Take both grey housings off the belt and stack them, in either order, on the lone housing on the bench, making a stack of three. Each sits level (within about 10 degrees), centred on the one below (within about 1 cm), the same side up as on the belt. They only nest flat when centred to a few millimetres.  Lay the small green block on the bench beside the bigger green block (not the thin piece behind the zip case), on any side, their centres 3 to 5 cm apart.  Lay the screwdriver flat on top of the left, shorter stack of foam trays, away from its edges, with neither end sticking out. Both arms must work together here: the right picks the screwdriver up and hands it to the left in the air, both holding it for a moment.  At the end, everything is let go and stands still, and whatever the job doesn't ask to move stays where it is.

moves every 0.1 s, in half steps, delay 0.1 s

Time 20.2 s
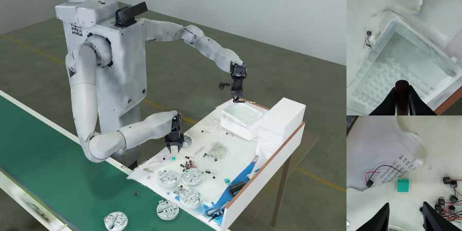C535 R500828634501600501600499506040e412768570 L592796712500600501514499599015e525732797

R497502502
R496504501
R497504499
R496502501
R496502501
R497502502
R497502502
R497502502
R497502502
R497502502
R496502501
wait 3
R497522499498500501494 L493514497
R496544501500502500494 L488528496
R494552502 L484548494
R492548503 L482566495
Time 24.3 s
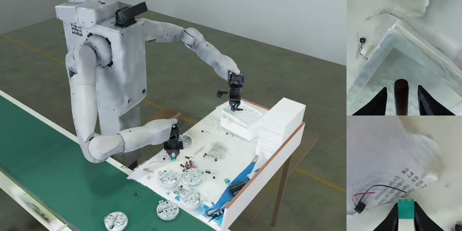C535 R499840634500600500600500505017e410771573 L589809711500600500514499599037e524735796

R500482500 L500488500
R500464500 L500474500
R518434488500496500500 L502442499
R539410468 L506416501
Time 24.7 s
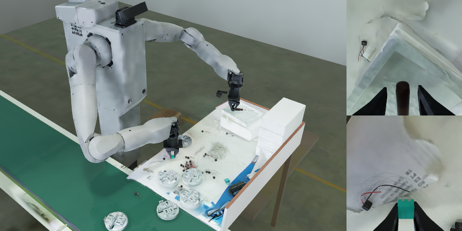C535 R498837635499600501600501505017e411770572 L588808711499600501514499599037e525734796

R581422435499496496500 L511398502
R605448416499494496500 L510398500
R611478407497494499500e568456483 L506424501
R611488414497494499500e573456489 L504448499e510464508
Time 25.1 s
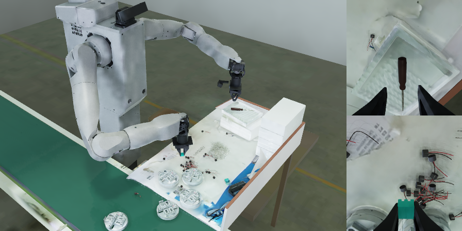C535 R515824620499600501600501509017e421763568 L589788711500600500514500599037e526726799

R618488414499494498500 L503476501e508472504
R620488413499494498500 L504486499
R615492414499494498500 L506488498
R615494416499494498500 L503494501
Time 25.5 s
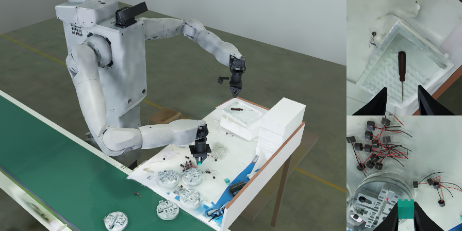C535 R537824602499600500599501515017e435757569 L589786711500600501514499599037e527722800

R608494424502494499500
R601494431
R570504454499498498500
R543514478
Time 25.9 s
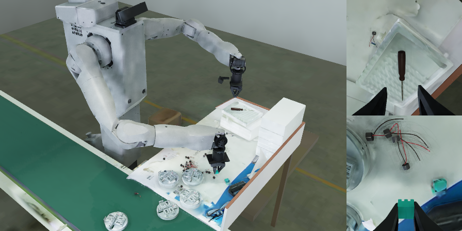C535 R556824587500600500599500517017e448753574 L589785712500600501514499599037e527722800

R518520498 Le506484501
R503526501 Le506484501
R498520501 L504492499
R497516499 L506490498
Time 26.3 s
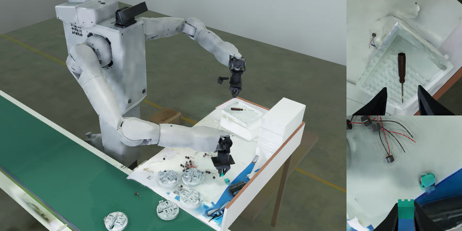C535 R558827587500600500598500518017e452752577 L589786712500600501514499599037e528720800

R499510498
R499504503
hold
hold
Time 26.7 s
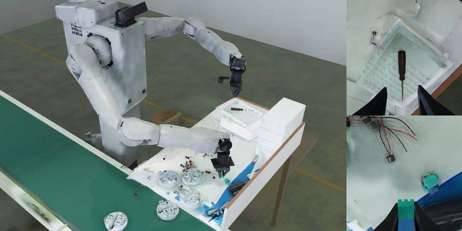C535 R558828587500600500598500518017e452753578 L589785712500600501514499599037e528720800

R495516506500512500500
R488528511500526500500
R486538515501524502514
R489540512501518502496
R496532508502510499493
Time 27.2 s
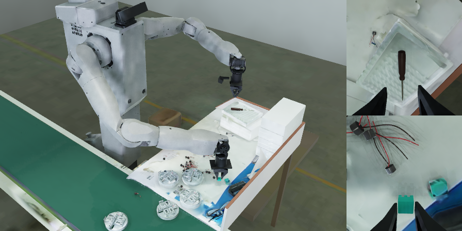C535 R556834588500600500600500504021e451755579 L589785712500600501514499599037e528720800

R499522503502502499494
R502510499
R500500500
R500500500
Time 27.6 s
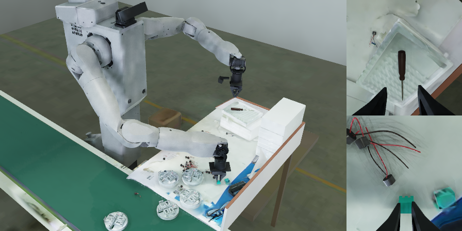C535 R556837589500600500600500501013e451757581 L589785712500600501514499599037e528720800

hold
hold
R500500500500500500519
R500500500500500500519
R499500498500500500510
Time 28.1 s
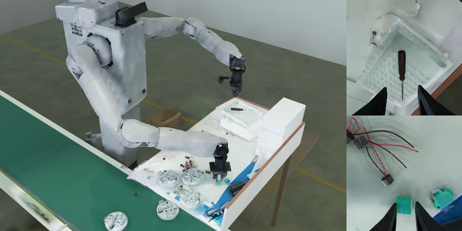C535 R556837589501600500600499501031e451757581 L589785712500600501514499599037e528720800

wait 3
R499506498
R499512496
R501514497
R499516498
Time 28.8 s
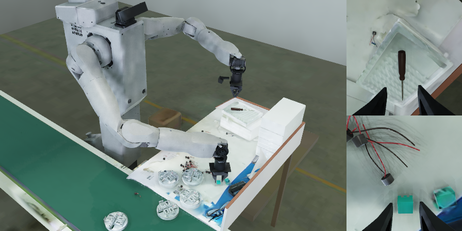C535 R556839588500600500600500501031e451757581 L589785712500600501514499599037e528720800

R502508503
R501504504
hold
hold
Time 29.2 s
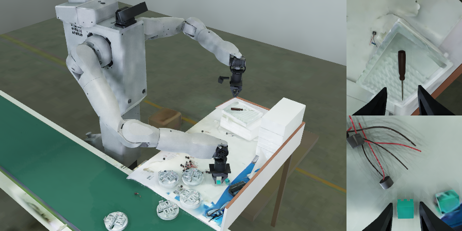C535 R556840588500600501600500501031e451758582 L589785712500600501514499599037e528720800

hold
R500500500500500500483
R500500500500500500483
R500500500500500500492
hold
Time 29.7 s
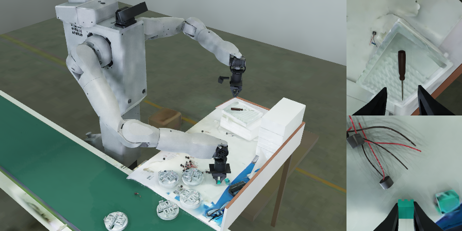C535 R556840588500600501600500501017e451757582 L589785712500600501514499599037e528720800

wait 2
R503494501
R503486501
R508482502
R511482502
R510486500
R507488500
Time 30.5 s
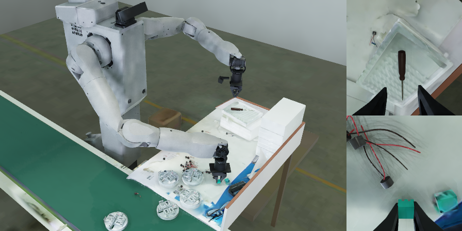C535 R557838589500600500600500501017e451757582 L589785712500600501514499599037e528720800

R503494501
R502496499
R502496499
R502496499
R502494499
R502494499
R502496499
R501496497
R501496497
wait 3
R504502499
R506506501
R504512502
R502514503
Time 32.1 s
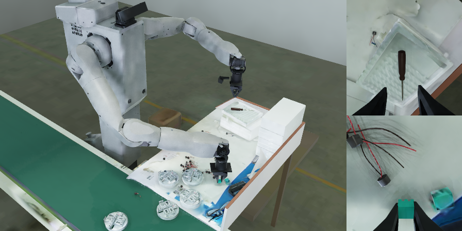C535 R557839589500600500600500501017e452757582 L589785712500600501514499599037e528720800

R501514502
R499510503
R499506503500500500513
R499504503500498500513
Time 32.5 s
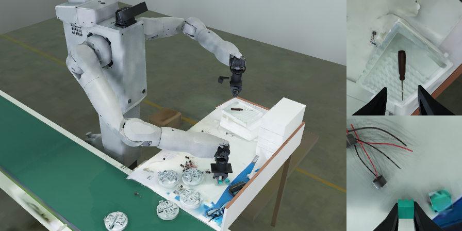C535 R558839588500600500600500501022e453757583 L589785712500600501514499599037e528720800

R499504503500498500508
R499504503
R499506503
R499504503
R501488502
R500472500
R497436499500496500500
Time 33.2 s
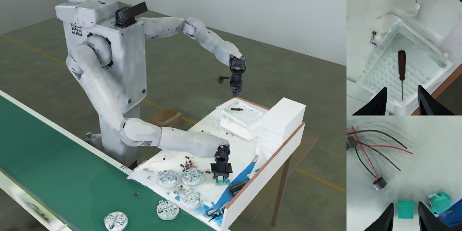C535 R558839589500600500600500502029e453756582 L589785712500600501514499599037e528720800

R497404495500492500500
R467396467501488497538
R438402445499486496538
R393442425499486498524
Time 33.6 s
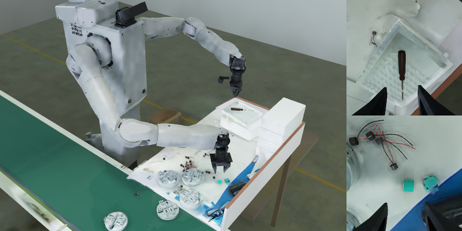C535 R554819588501600501599498510062e446752572 L589785712500600501514499599037e528720800

R366472415498484501505e372480406
R351490413499482503500e359480410
R341494413499480503500e349476417
R334498410499478503500e339470421
